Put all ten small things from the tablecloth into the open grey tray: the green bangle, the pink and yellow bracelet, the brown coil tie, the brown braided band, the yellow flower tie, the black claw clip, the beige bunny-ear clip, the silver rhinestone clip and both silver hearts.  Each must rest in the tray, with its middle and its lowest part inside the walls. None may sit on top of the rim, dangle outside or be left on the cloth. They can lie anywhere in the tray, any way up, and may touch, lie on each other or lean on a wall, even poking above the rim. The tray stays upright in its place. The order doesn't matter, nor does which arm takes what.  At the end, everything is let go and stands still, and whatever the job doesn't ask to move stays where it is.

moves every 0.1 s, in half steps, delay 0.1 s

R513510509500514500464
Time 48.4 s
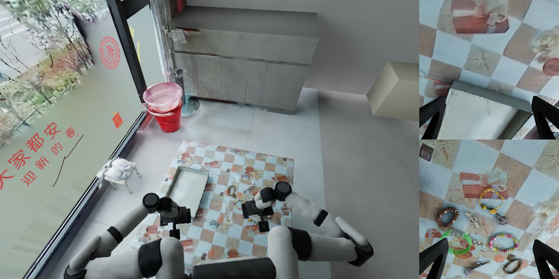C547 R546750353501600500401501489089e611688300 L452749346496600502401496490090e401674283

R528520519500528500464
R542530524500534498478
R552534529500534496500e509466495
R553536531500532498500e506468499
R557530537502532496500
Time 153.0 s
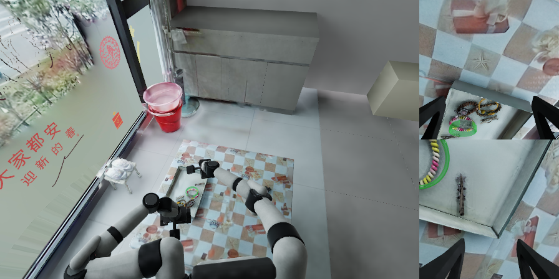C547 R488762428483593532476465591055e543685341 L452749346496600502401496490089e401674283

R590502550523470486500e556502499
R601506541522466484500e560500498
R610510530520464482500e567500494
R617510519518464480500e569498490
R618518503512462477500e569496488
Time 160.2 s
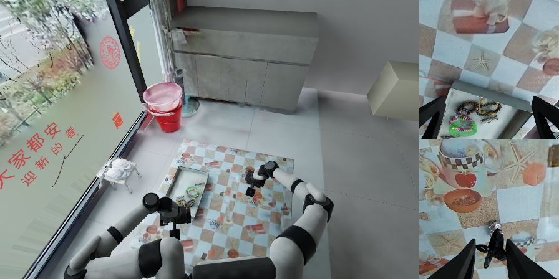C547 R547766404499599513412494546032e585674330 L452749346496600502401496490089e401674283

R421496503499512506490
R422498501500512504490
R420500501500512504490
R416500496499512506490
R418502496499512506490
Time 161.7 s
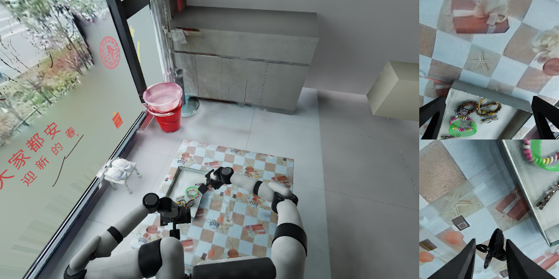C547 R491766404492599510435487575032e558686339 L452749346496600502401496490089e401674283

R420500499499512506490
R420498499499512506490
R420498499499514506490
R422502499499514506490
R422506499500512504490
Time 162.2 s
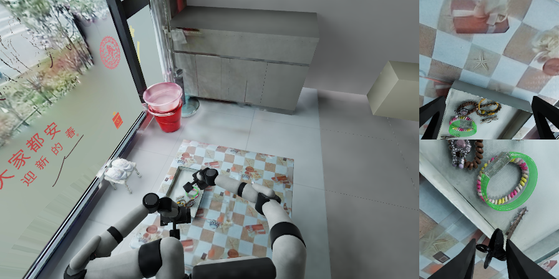C547 R475766404489599510445486582032e545689340 L452749346496600502401496490089e401674283

R434524498500510504490
R442536497500508504490
R466544499
R482540500
R490526501
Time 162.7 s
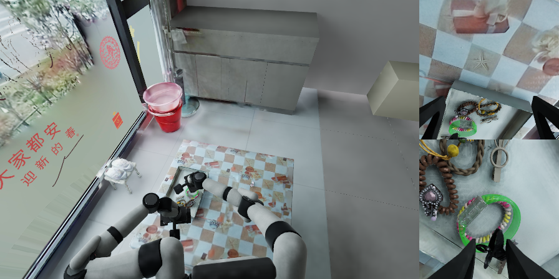C547 R465775403489599508450487586032e531693338 L452749346496600502401496490089e401674283

R492518501
R492506503504500502515
R494500503504500502515
R495500506504500500513
R495498506
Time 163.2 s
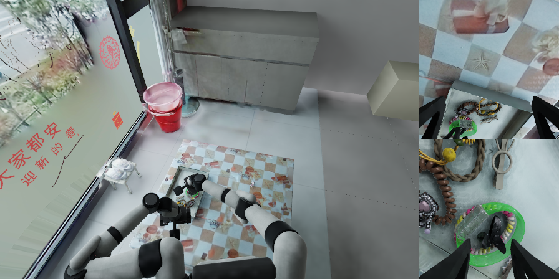C547 R465777403488599509450487586044e529694338 L452749346496600502401496490089e401674283

R498500504
R496498504
R498500504
R498486504
R498476504
R500460504
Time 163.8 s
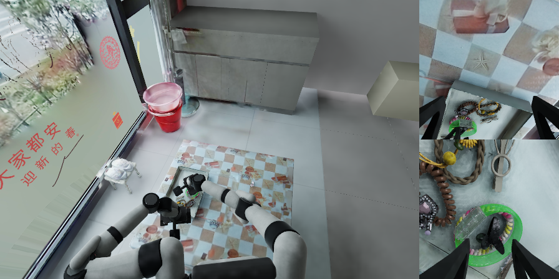C547 R463775402487599510449485585044e530693338 L452749346496600502401496490089e401674283

R507450509
R507444507
R508446505
R508448505
R508448505
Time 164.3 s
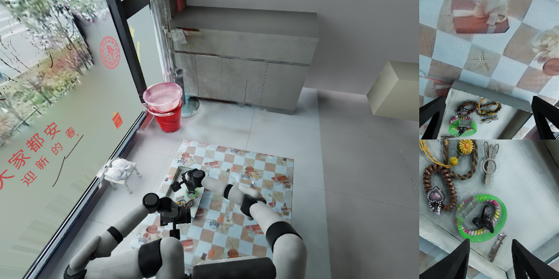C547 R463761403487599510449485585044e535689340 L452749346496600502401496490089e401674283

R506468505
R504488502
R506500501
R506502501
R504502498
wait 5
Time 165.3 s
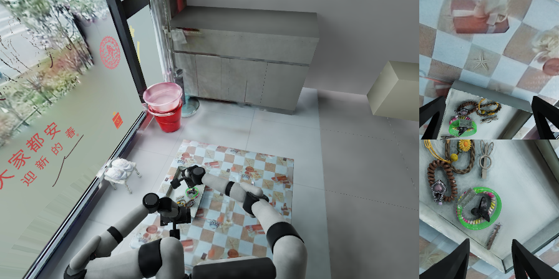C547 R464758404488599511450484585044e537687341 L452749346496600502401496490089e401674283

hold
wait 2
R504500504e504502500
R517504512500496502500e512506501
R534510521500492502500e526510502
R559516536502492502500e538516502
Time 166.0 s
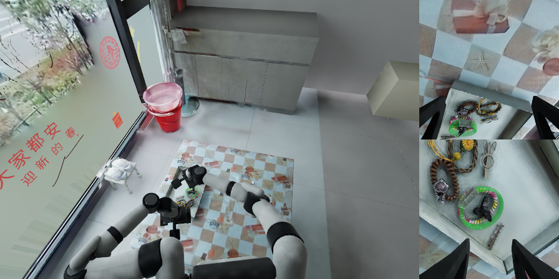C547 R468759406486599509447484583044e541689341 L452749346496600502401496490089e401674283

R579524541502490500500e548520500
R598530543502488498500e556524497
R617532541502486496500e563526494
R631536536505484494500e569526490
R646538530505482490500e572524487
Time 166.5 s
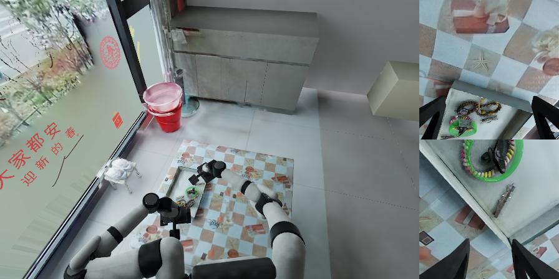C547 R490764415485598510437483576044e553693340 L452749346496600502401496490089e401674283

R657536523503482488500e572522483
R663534513501484486500e570518480
R664532503501484484500e566516478
R659530493500482482500e563514476
R648524486498484482500e554510477
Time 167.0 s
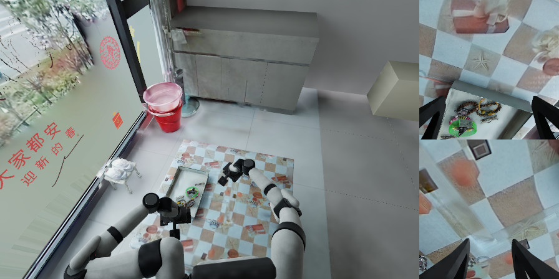C547 R533772417496599510423490563044e571697335 L452749346496600502401496490089e401674283

R632520482497486484500e546506478
R608514482497488486500e538504481
R582508485497490488500e527502486
R547504490499494492500e517502492
R518502496e508500497
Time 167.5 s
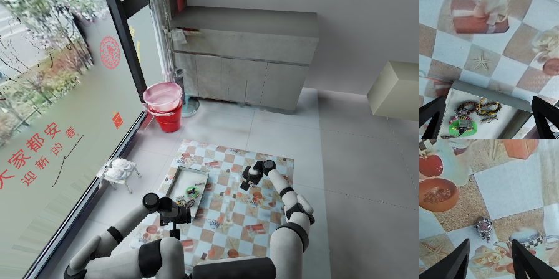C547 R554774414504600508418499557044e579698331 L452749346496600502401496490089e401674283

R506502499
hold
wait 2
R500514502502490500500
R498526502502482498500
R492530499502488500500
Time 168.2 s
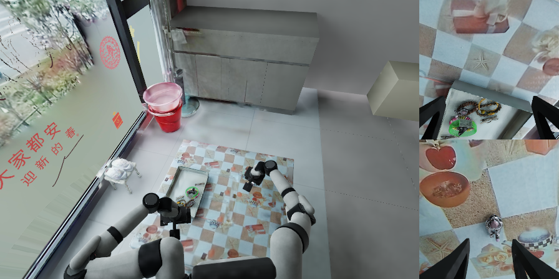C547 R556778413507599508415501552044e579698331 L452749346496600502401496490089e401674283

R484524504
R489520505
R492522501
R492516501
R490512499
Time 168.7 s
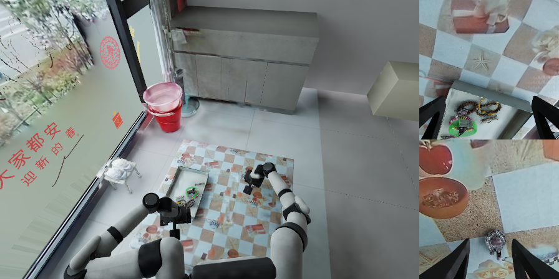C547 R555783414506599509414501551044e576700332 L452749346496600502401496490089e401674283

R492506501500500504460
R494502501500500502460
R494500501500500502471
R494498501502500502482
R494498501502498502482
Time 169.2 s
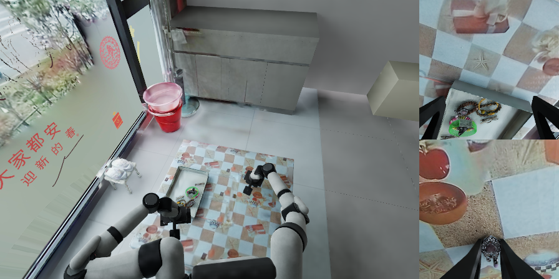C547 R555783414505599509414500551019e575700332 L452749346496600502401496490089e401674283

R494500501500498502482
R498488502
R496476502
R496464504
R504460504
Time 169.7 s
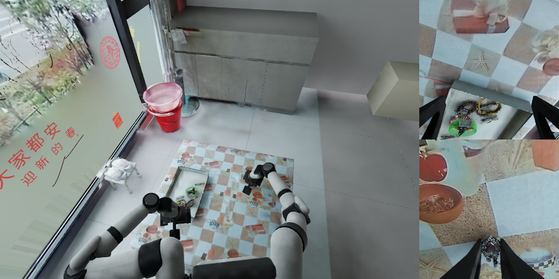C547 R554779413504600509413499550019e577699332 L452749346496600502401496490089e401674283

R506462505
R504462502
R502476502
R502488504
R502496502
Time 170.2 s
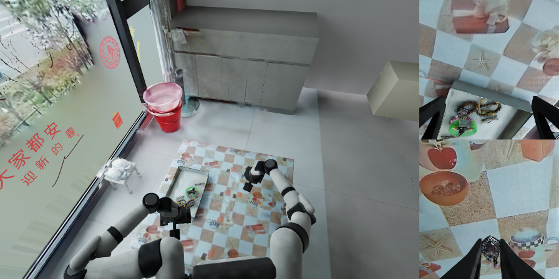C547 R554773414504599509413499550019e580697331 L452749346496600502401496490089e401674283

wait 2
R480484496500504500490
R459470490500506502490
R437466488500504504490
R437474486500504504490
R437486482500504504490
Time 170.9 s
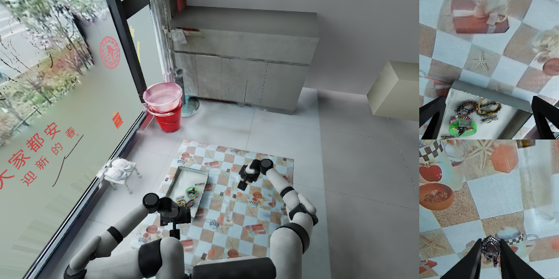C547 R542766412502600510416497554019e581697330 L452749346496600502401496490089e401674283

R436492480498506504490
R434500478498506504490
R426502479498504504490e483500508
R419502480498502504490e477498512
R421494487499504506490
